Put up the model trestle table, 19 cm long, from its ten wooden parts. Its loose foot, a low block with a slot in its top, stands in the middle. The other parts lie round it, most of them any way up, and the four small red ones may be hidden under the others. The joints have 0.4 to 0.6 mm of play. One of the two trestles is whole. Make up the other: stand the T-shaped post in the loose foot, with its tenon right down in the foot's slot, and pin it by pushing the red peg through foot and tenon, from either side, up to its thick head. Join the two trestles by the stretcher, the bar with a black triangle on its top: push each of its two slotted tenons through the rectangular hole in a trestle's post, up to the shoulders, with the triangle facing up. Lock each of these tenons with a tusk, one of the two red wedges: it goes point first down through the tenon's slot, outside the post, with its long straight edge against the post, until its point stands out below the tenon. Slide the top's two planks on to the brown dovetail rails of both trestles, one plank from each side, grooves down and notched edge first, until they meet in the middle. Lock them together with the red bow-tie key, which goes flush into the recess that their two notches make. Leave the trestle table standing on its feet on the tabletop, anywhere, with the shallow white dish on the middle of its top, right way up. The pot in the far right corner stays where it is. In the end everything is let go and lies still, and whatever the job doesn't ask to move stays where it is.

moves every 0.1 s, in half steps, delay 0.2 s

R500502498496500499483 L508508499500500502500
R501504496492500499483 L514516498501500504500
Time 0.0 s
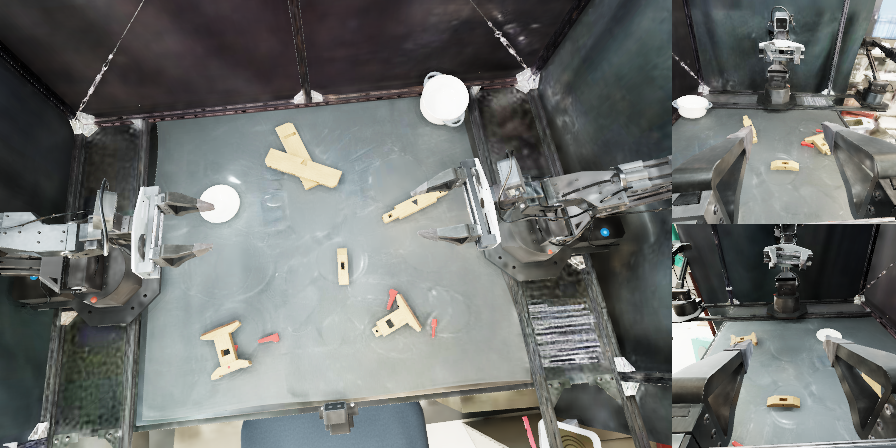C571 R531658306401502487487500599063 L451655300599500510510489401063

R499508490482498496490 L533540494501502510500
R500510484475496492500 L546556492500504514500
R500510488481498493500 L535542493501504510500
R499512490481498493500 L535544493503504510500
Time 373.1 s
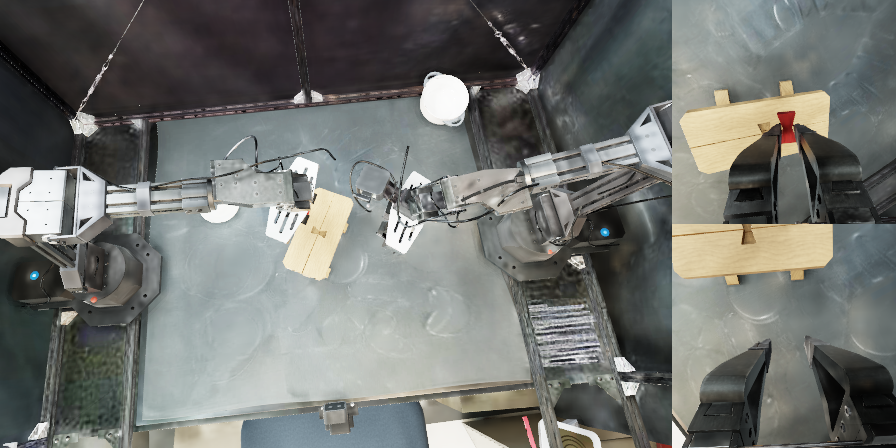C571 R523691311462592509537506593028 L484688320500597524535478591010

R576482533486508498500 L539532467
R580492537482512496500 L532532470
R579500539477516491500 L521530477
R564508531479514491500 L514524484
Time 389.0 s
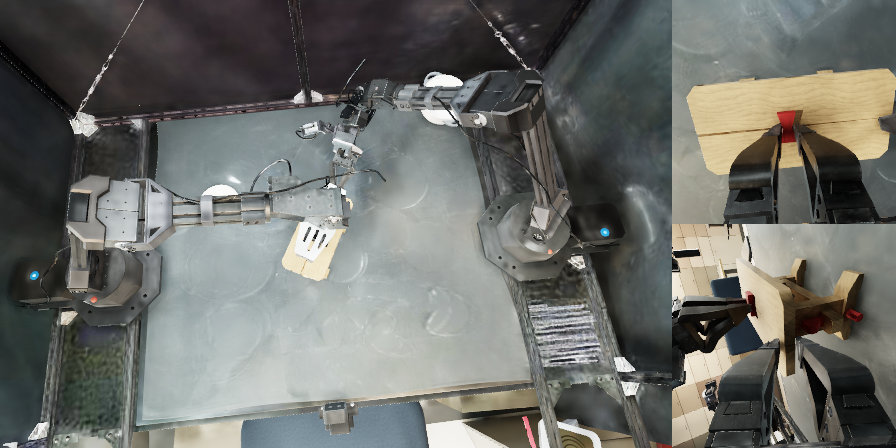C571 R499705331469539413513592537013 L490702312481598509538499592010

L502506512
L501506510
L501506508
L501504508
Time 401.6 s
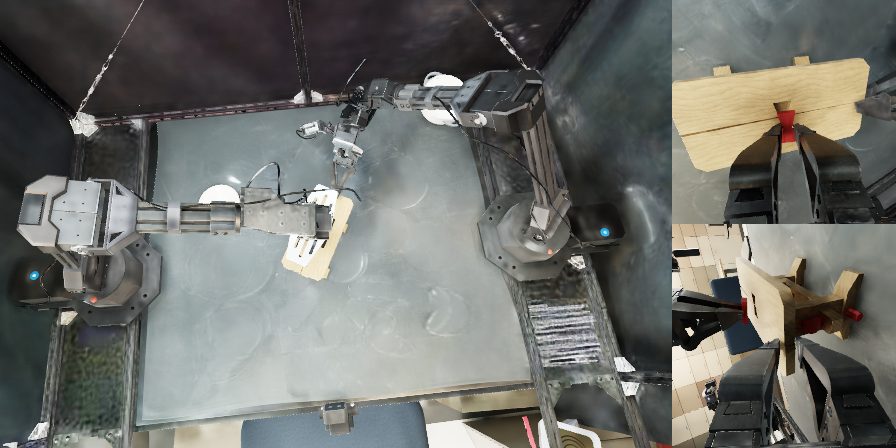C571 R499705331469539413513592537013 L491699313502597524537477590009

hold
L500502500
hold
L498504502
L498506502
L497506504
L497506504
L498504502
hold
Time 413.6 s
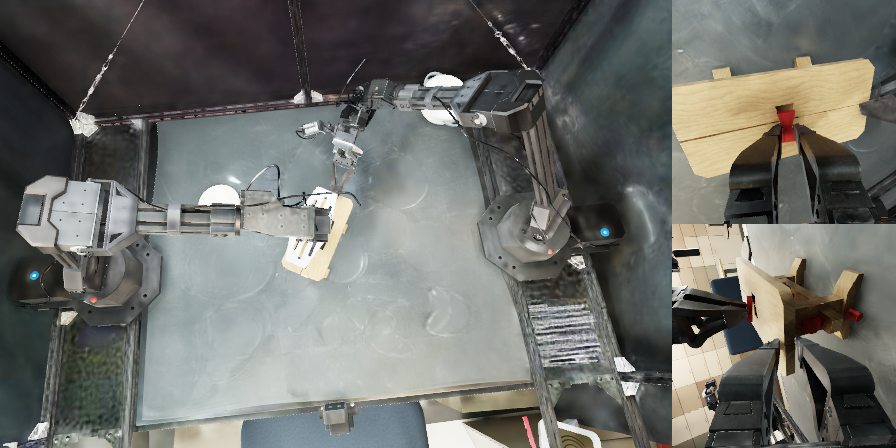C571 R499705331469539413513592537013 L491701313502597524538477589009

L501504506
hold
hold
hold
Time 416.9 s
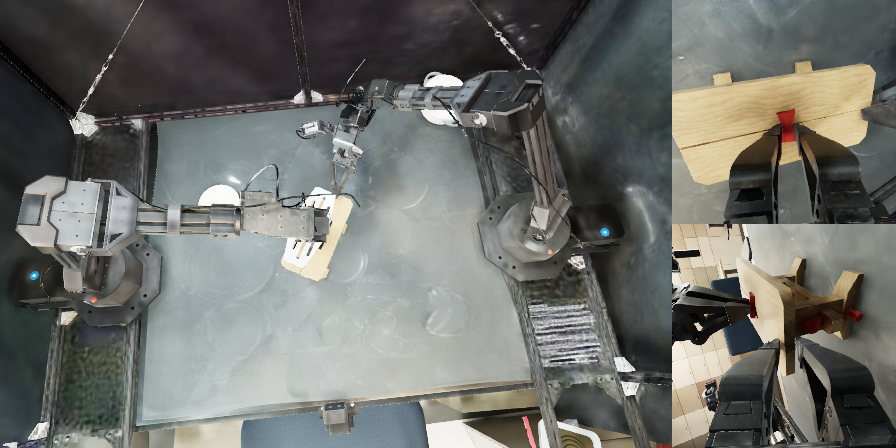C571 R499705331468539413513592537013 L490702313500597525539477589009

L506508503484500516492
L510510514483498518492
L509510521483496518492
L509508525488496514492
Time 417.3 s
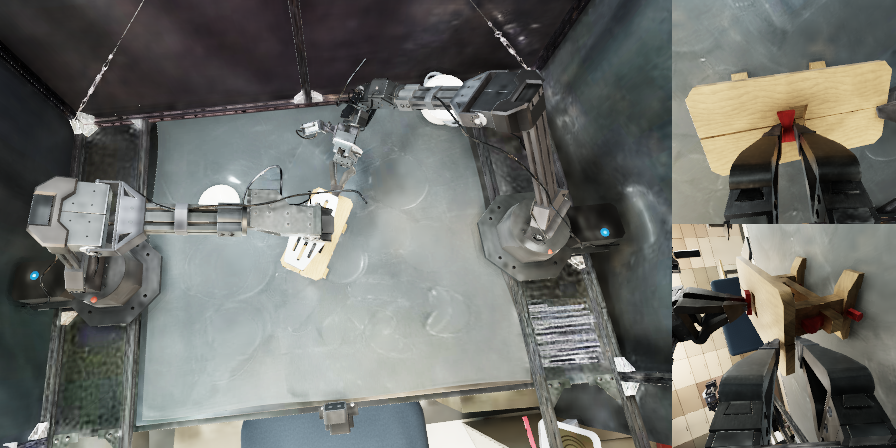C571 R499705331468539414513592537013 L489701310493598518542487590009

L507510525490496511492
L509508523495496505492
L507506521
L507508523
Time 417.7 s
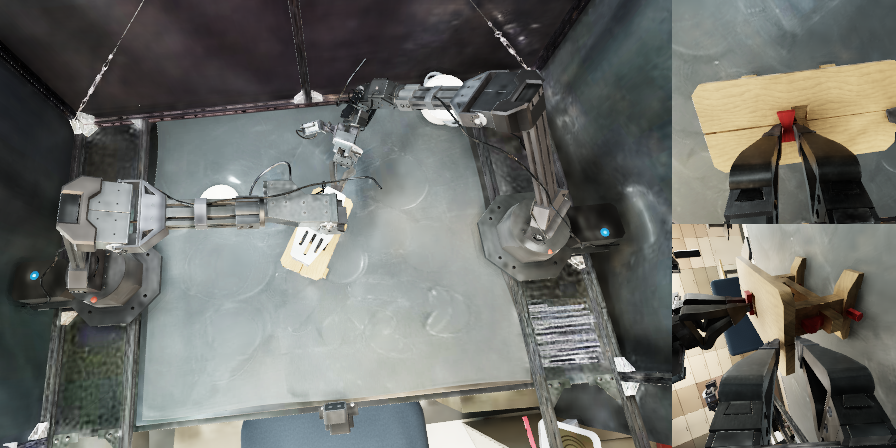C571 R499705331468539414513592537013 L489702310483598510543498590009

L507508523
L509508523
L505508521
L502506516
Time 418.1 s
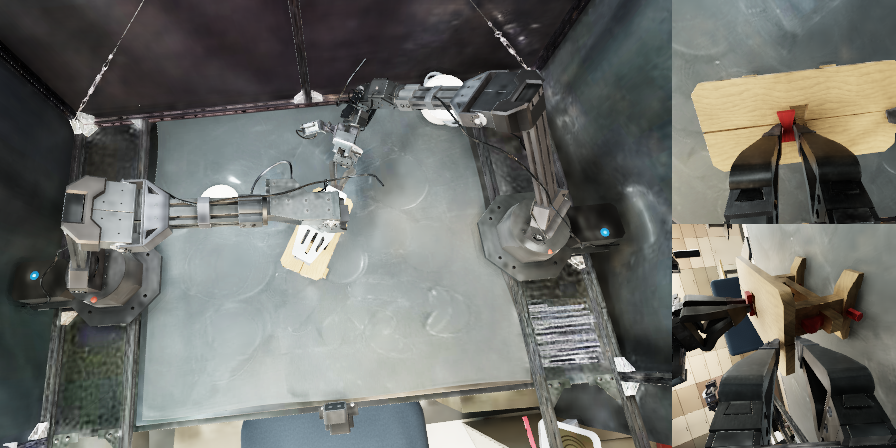C571 R499705331468539414513592537013 L490702311483598509542499591009

L500506512
L500506512
L500506512
L500506512
L500508512
L500506512
L501504510
L501504510
L499506510
L499508510
L499508508
L499506508
L499508510
L499502504
L502496500500500500492
L502494500
L502490500
L504488503505500493492
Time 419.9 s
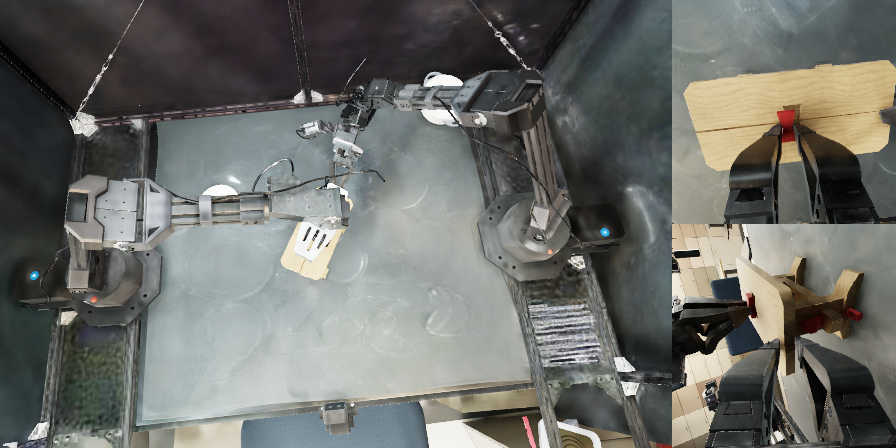C571 R499705331469539413513592537013 L490702312483598509542499591009

L504484501510502485492
L504482503518502474492
L504482501522502469492
L505482497520504472492
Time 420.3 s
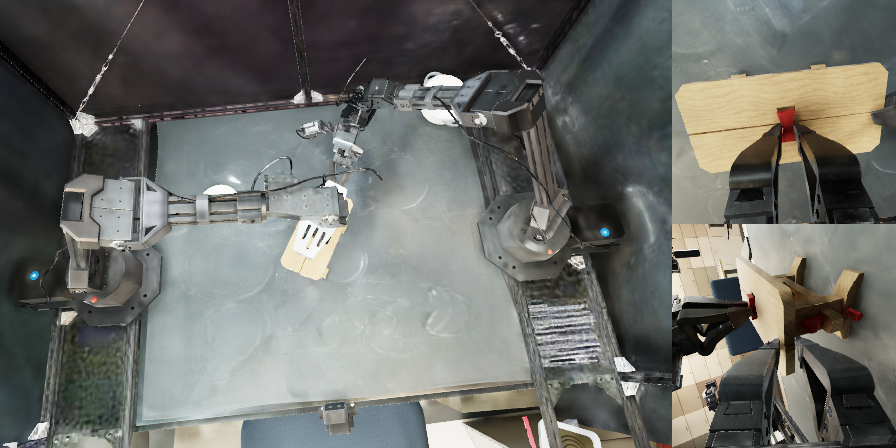C571 R499705331469539413513592537013 L491702314487598513541494591009

L503482490515504480492
L500484488508504489492
L502484488503502492492
L500486488
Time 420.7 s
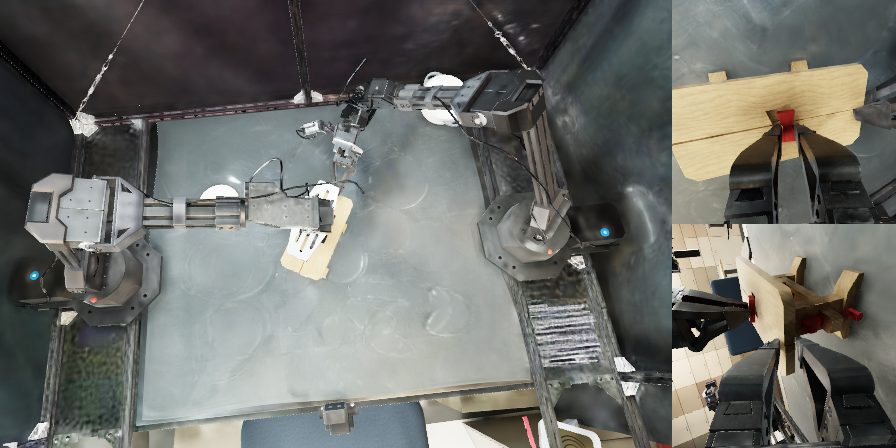C571 R499705331469539413513592537013 L491701316500597523539479589009

L500486488
L500486488
L499490490
L501494492
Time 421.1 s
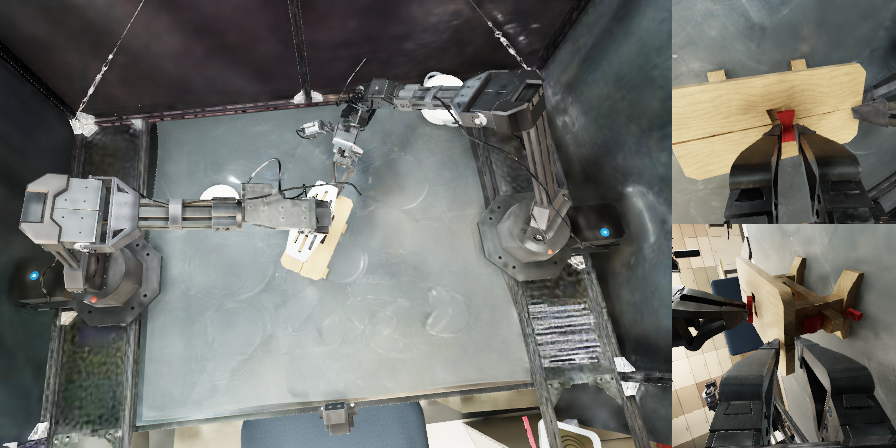C571 R499705331469539413513592537013 L491700315502597524539478589009

L499498496
hold
hold
hold
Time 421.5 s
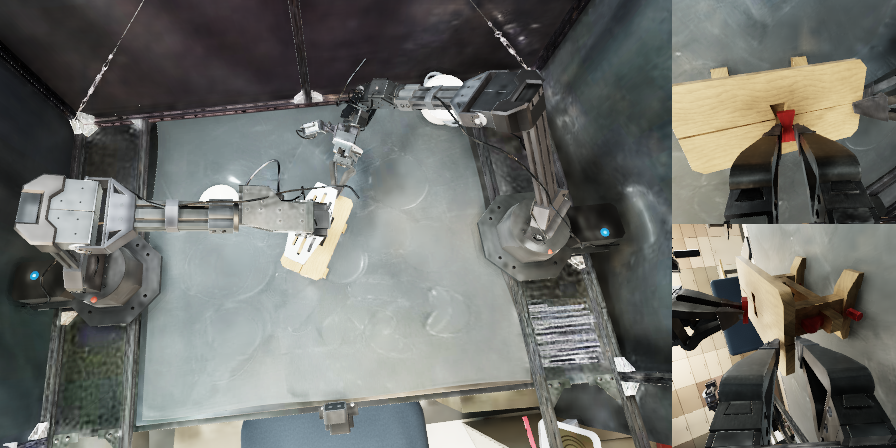C571 R499705331469539413513592537013 L491699314503597524540477589009

hold
L492500501
L482500501
L461498503
L443498504
L434500507
L436506509
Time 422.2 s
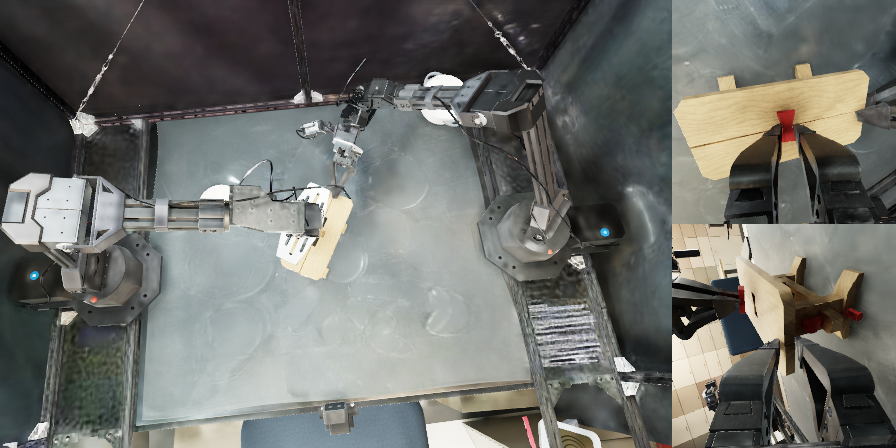C571 R499705331469539413513592537013 L486699314503597524540477589009

L454508508
L464514511
L466520511
L474518513
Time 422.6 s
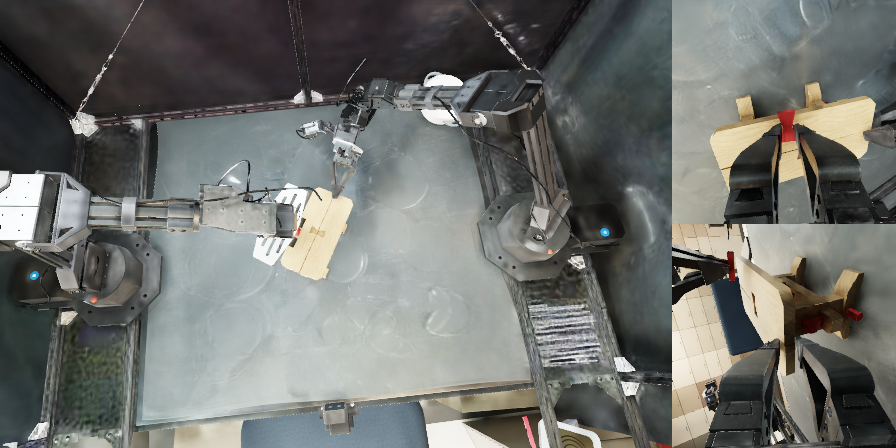C571 R499705331469539413513592537013 L477698313504597524541477588009

L484522510
L493524509
L497524508
L503518506
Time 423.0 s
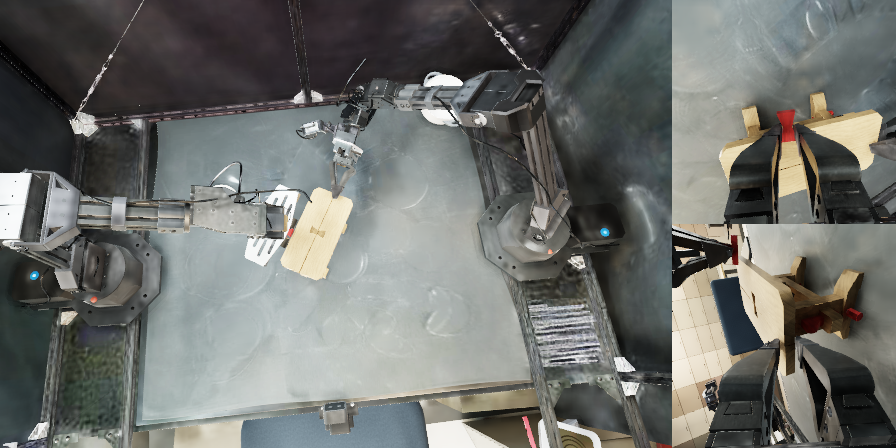C571 R499705331469539413513592537013 L473701314504597524540477588009

L508518503
L510516501
L514516500
L514514500
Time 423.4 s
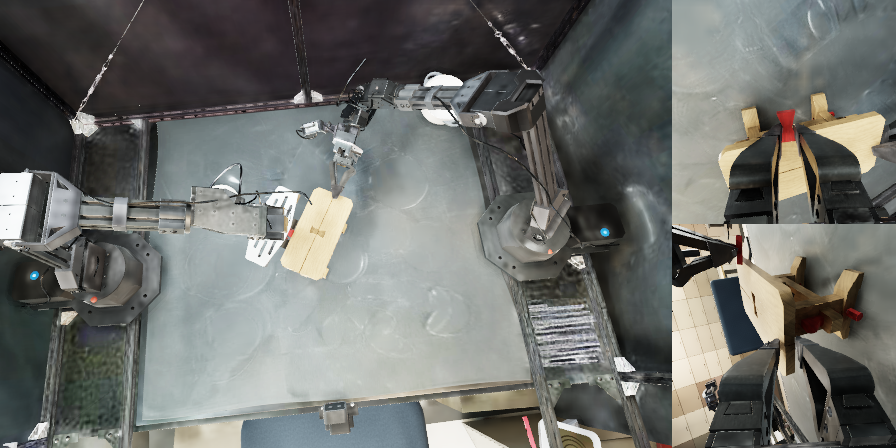C571 R499705331469539413513592537013 L474702314504597524540476589009

L516514500
L514514500
L512514500
L512514500
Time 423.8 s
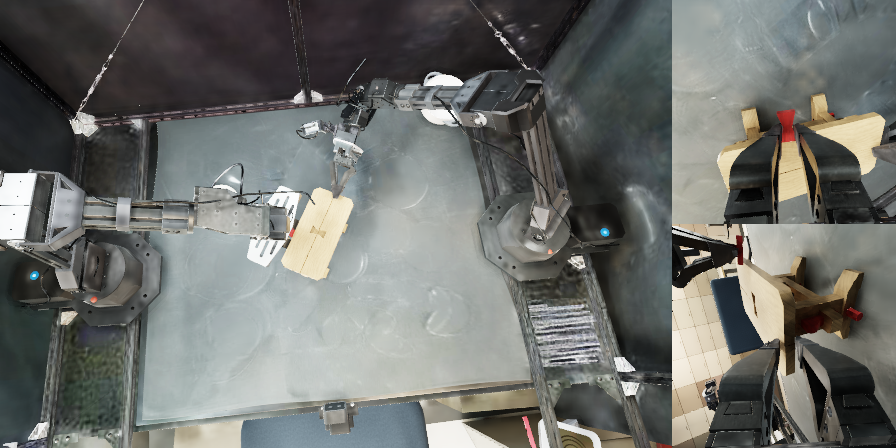C571 R499705331469539413513592537013 L474702314503597524539477589009

L512514500
L512514500
L512514500
L512514500
L510514499
L502506502
L492502503
L488506502
L486510502
L490516499
L496518497
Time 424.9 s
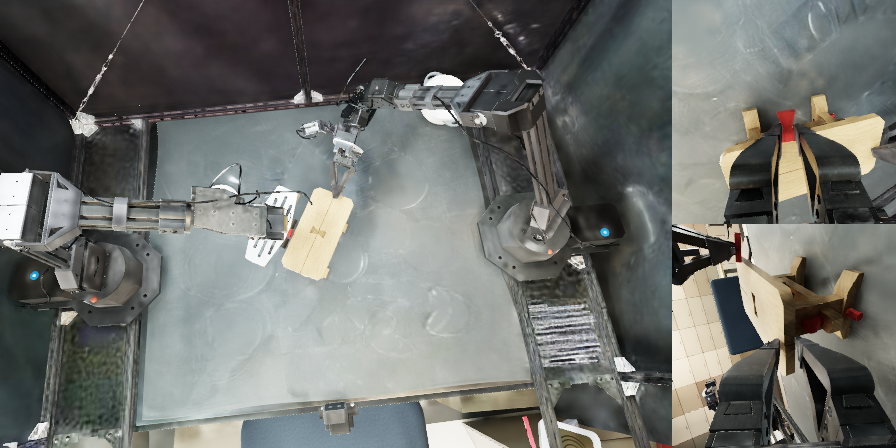C571 R499705331469539413513592537013 L473701314504597524539477589009

L500516498
L502512498
L502512498
L505512497
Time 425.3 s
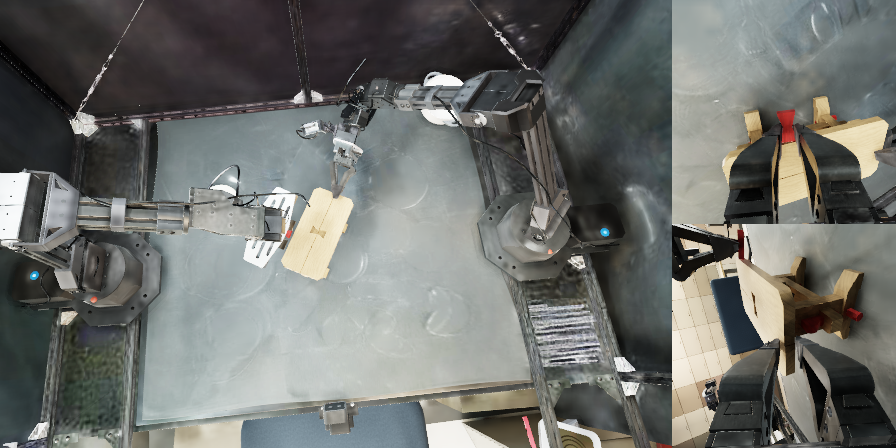C571 R499705331469539413513592537013 L472702313504597524539476589009

L509512495
L511512495
L515512496
L517510496
L515510496
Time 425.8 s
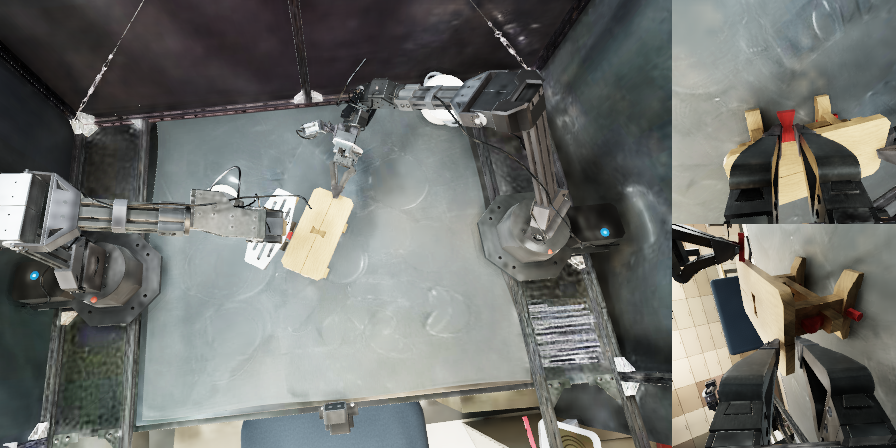C571 R499705331469539413513592537013 L473703313504597524539476589009

L515510496
L513508496
L513508496
L513508496
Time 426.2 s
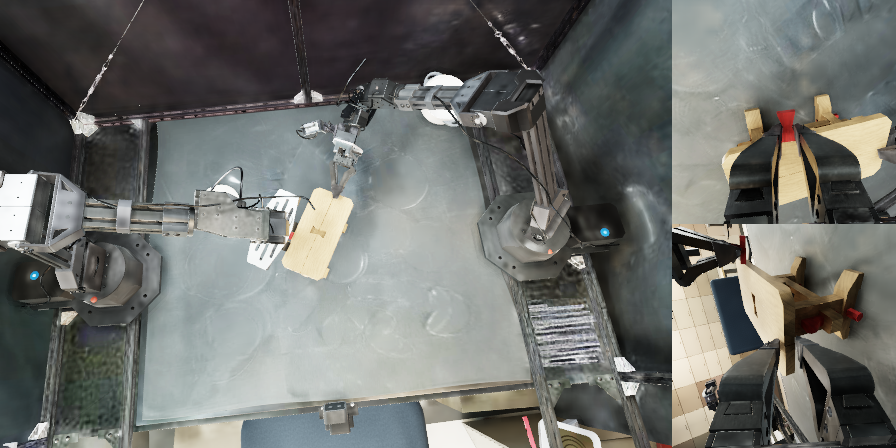C571 R499705331469539413513592537013 L474703313503597524539477589009

L511508495
L513508496
L511508495
L511506495
L510506497
L511506495
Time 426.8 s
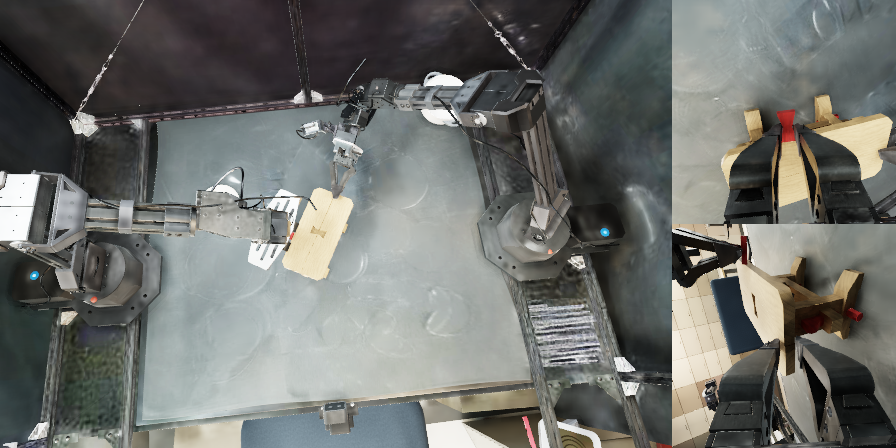C571 R499705331469539413513592537013 L474703313502597524539477589009

L511502495
L509504495
L509502495
L500500502
L493498505502500500492
L491490507
L488486511
L490476511
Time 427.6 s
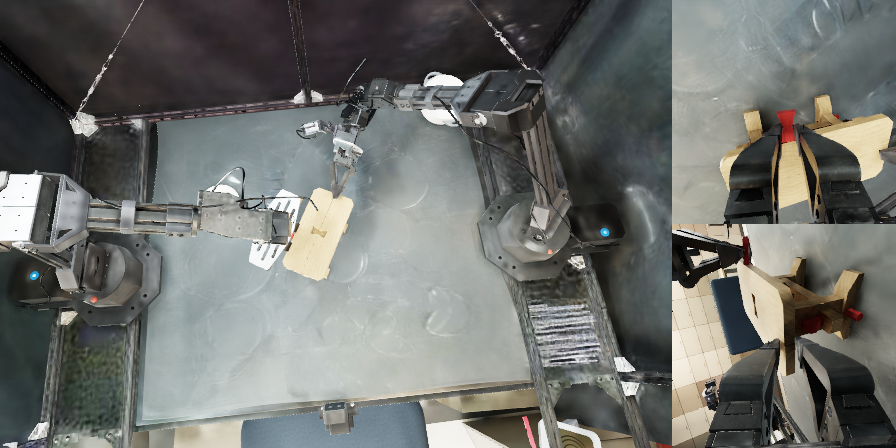C571 R499705331469539413513592537013 L474703313502597524539477589009

L492470511
L501474508502498502492
L507480507
L522490505503498506492
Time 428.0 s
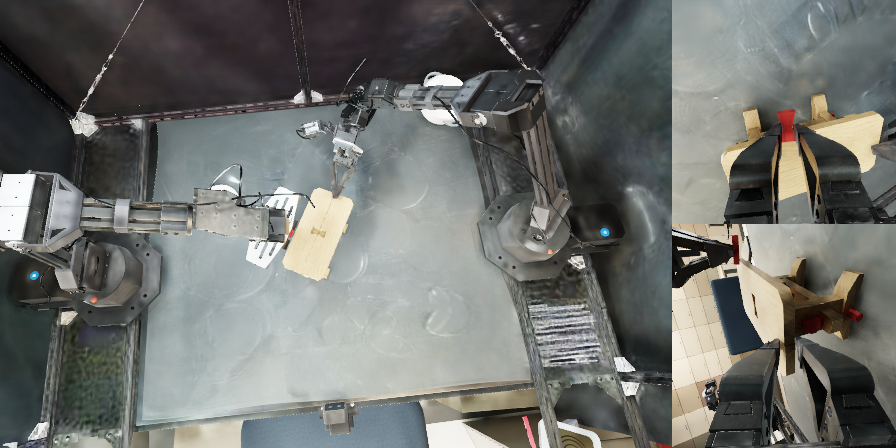C571 R499705331469539413513592537013 L474700313502597525539476589009

L532496504505498511492
L542502502506498515492
L544502504506498517492
L542502504506498517492
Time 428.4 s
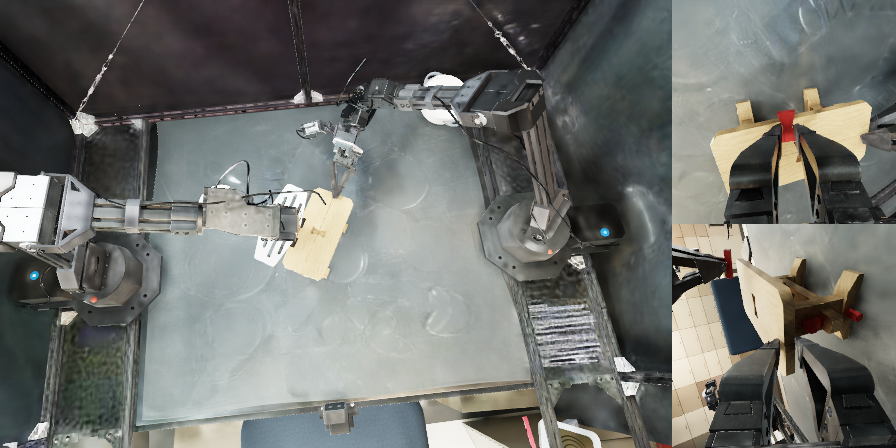C571 R499705331469539413513592537012 L478697313499596527539476589009

L538502505506498515492
L530500504506500513492
L522502503505500511492
L518502504503500508492
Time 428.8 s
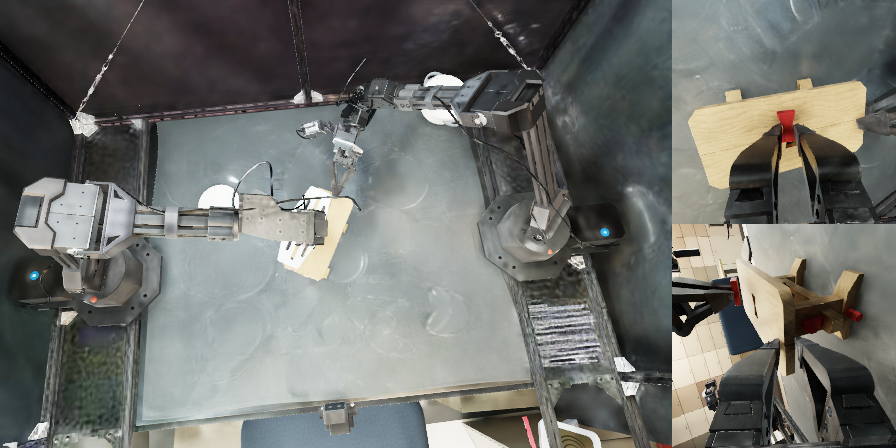C571 R499705331469539413513592537012 L486698313491595530539476589009

L515502506503500508492
L513502506503500508492
L509506505503502506492
L503508505
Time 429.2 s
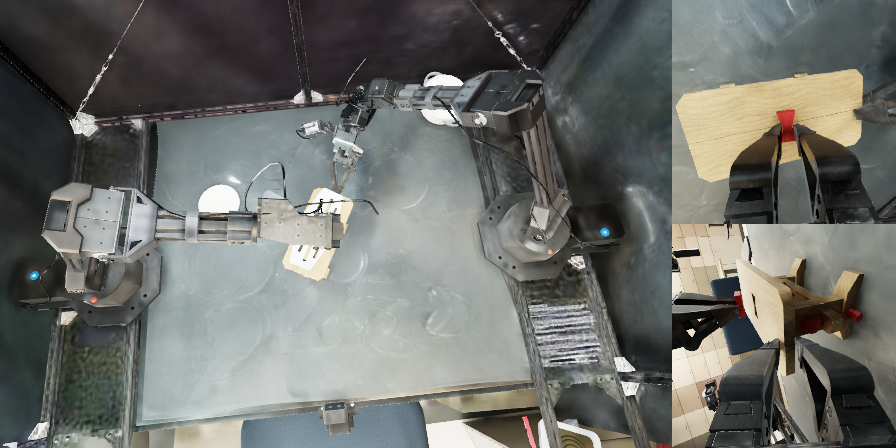C571 R499705331469539413513592537012 L490698313487594531540476589009

L499508504
L499508504
L497506506
L497502504
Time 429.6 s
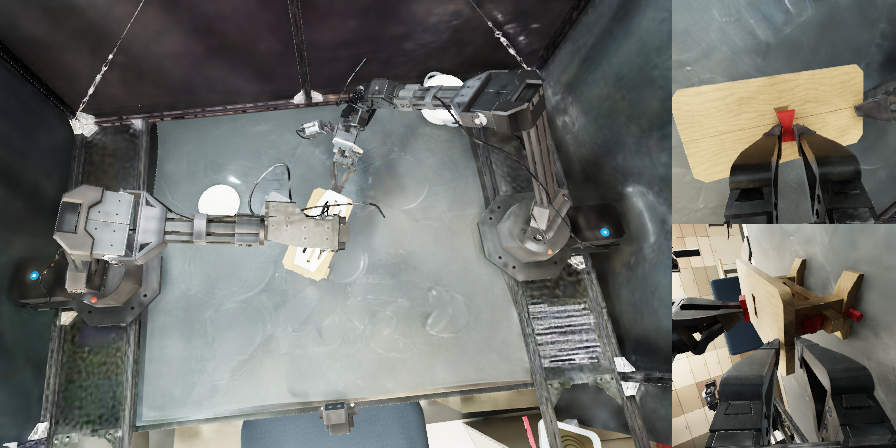C571 R499705331469539413513592537012 L491699313485594532541476588009

L495502505
L495502505
L495502505
L495502503
L495500505
L497500504
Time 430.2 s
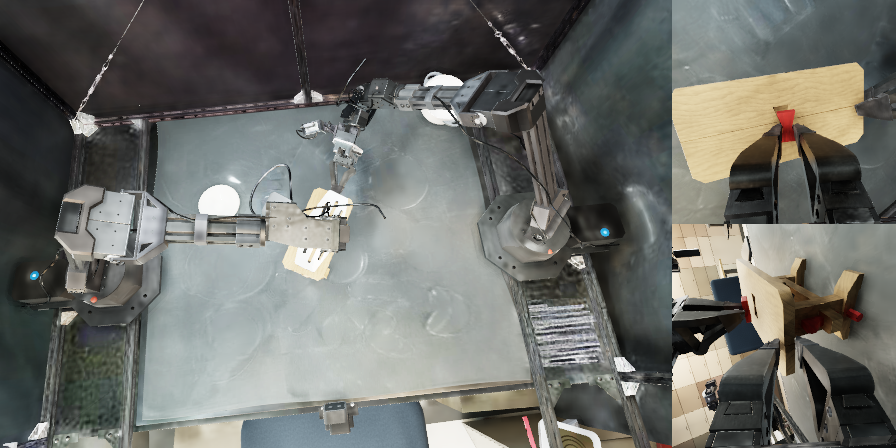C571 R499705331469539413513592537012 L491700313486594532541476588009

L497502504
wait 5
L498500502
L497502506
L495504505
L495502505498498500492
L495504505
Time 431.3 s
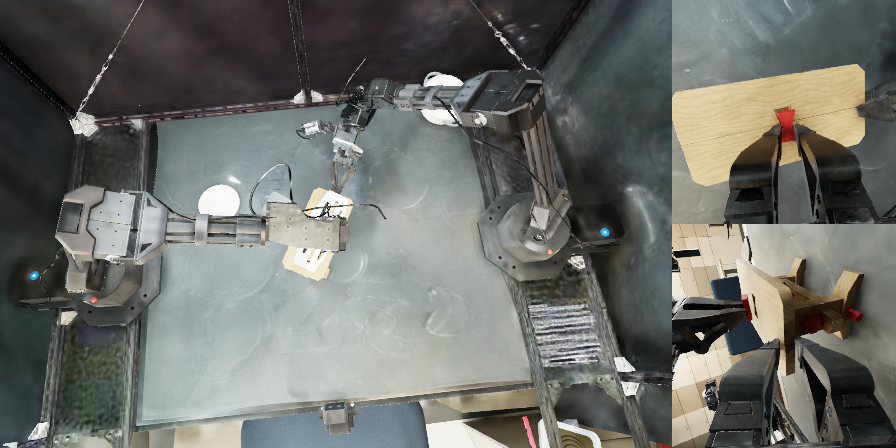C571 R499705331469539413513592537012 L491700314485593532542476588009

L497504504
L498504502
L500504500
hold
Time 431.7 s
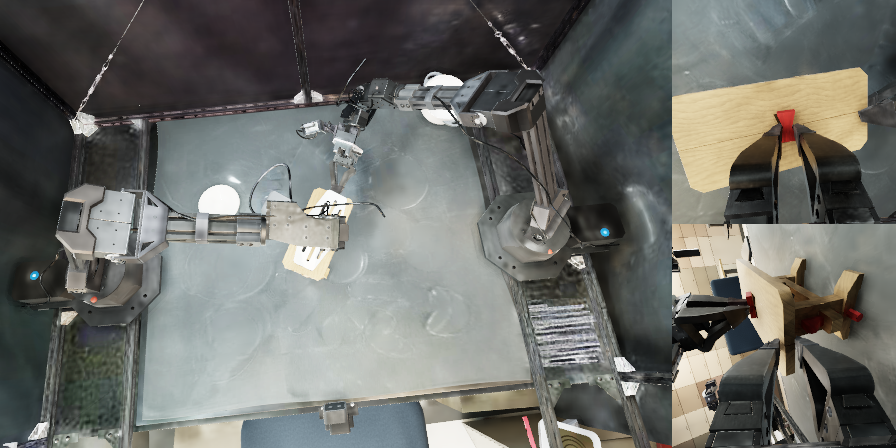C571 R499705331469539413513592537012 L490701314484594532542477588009

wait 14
L498500500
L498500498
hold
L501500496
L501500494
L501500494
L503500492
L501500490
L503500490
L503500490
L503500492
L503500492
L503498492
L503500492
L505500493
L503500494
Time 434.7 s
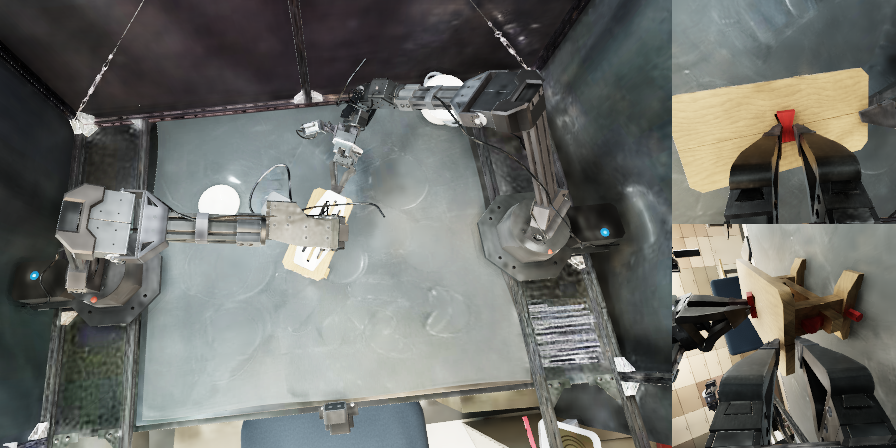C571 R499705331469539413513592537012 L490701314484594532541477588009

L505498495
L503500494
L503500494
L503500496
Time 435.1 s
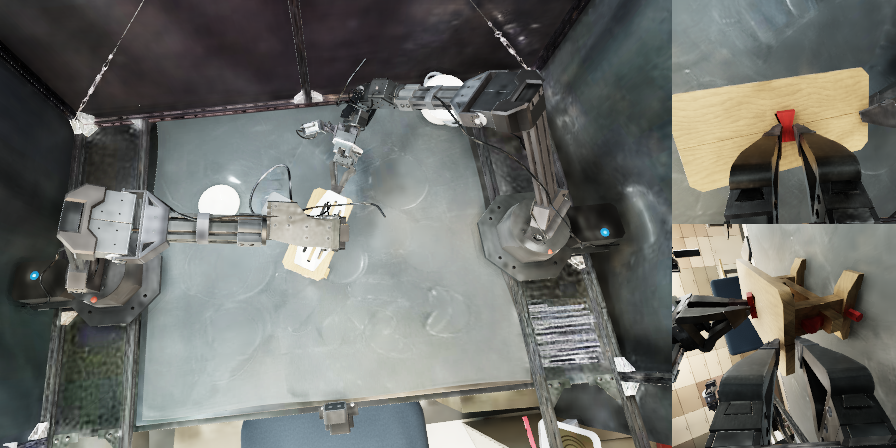C571 R499705331469539413513592537012 L490701314484594532541477588009

hold
hold
hold
hold
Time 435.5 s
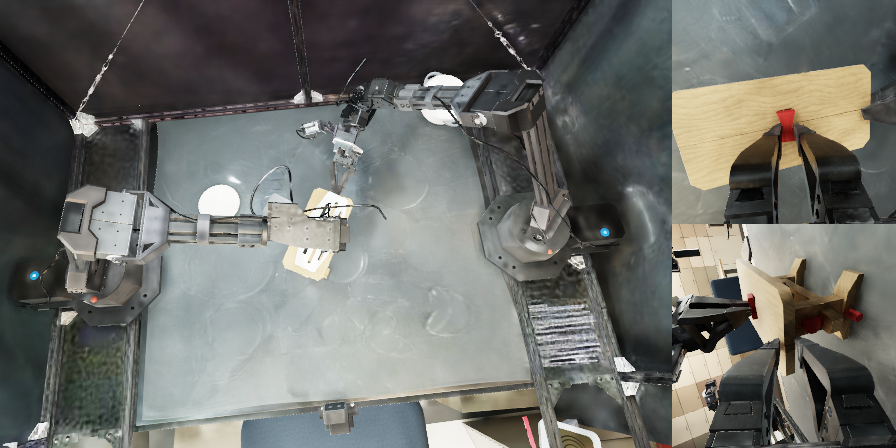C571 R499705331469539413513592537012 L491702313485594532541477588009

hold
hold
hold
L498498498500502500492
L498500498
hold
hold
L496502497
L496504497
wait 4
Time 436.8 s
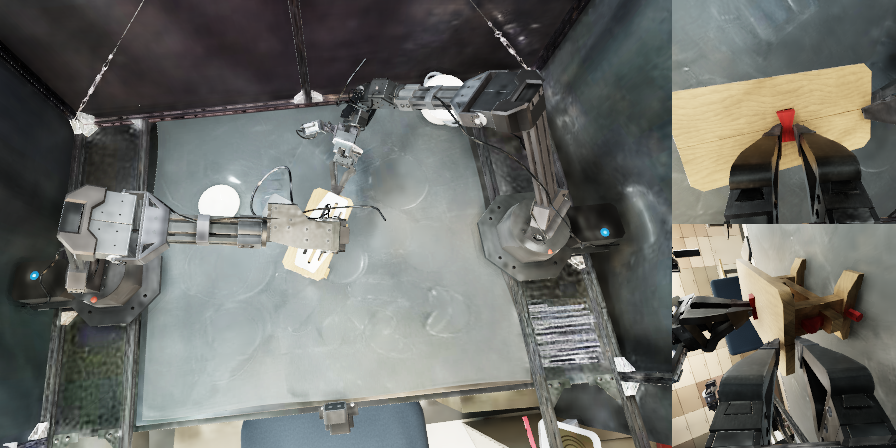C571 R499705331469539413513592537012 L491702313485594532541477588009

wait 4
L500502500494500501492
L500502502490500501492
L500502502484500502492
L501502504482500500492
L502502502482498500492
L501502506484498500492
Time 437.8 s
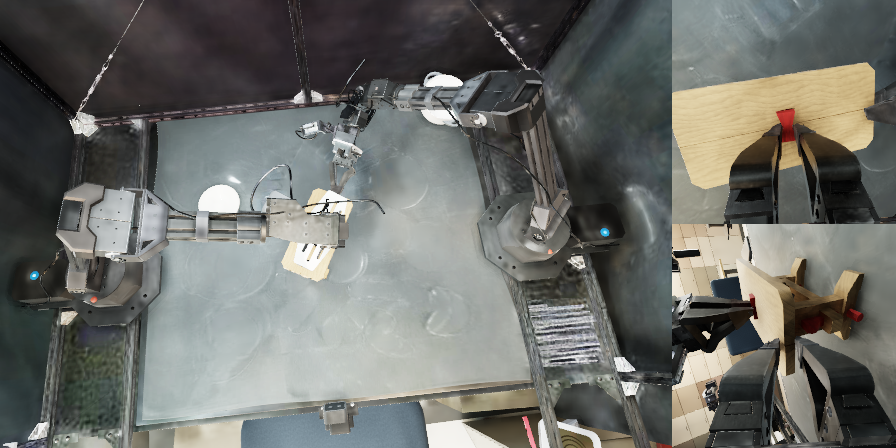C571 R499705331469539413513592537012 L491702313485595527542482589009

L503500506484498500492
L503502505482498500492
L503502506482498500492
L505500507484498500492
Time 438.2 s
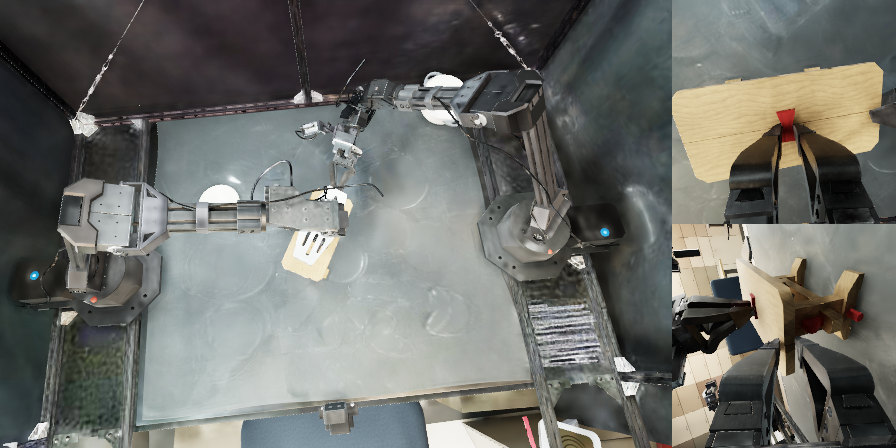C571 R499705330469539413513592537012 L491702313485597517542490590009

L505500509490498499492
L505502507494498499492
L505500507
L505502507
